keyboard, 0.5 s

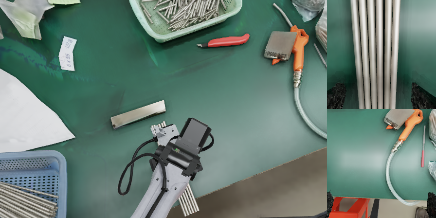R 369 618 258, -18 89 41, 93 2 38, 94. L 28 894 134, -2 99 14, 94 -3 34, 69. Camera 912, 0 95 31, 100 0 0

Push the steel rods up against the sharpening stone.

L> d1
